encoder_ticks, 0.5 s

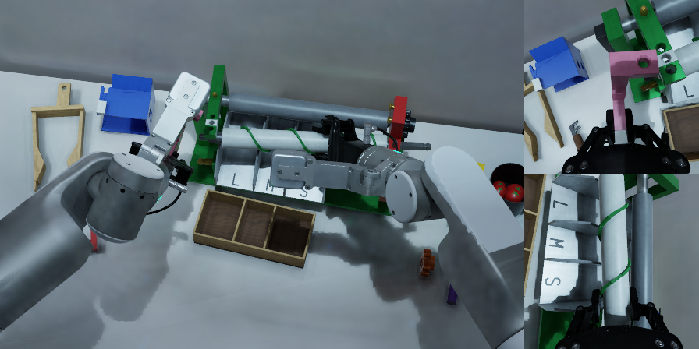R joints 69 19 -71 -56 -5 8 38, 676 -12 123, 58 50 -64, 70 9 70, 33. L joints -63 36 64 -82 -89 53 45, 629 203 112, 66 4 -75, -21 -95 -24, 12. Camera 103 -15 1043, 48 8 -87, 15 -99 0
2837,2263,1241,1412,1996,2134,2482,33,1329,2455,2780,1114,1038,2650,2563,12

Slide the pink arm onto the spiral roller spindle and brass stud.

2837,2263,1241,1412,1996,2134,2482,0,1418,2444,2733,1103,959,2440,2649,0
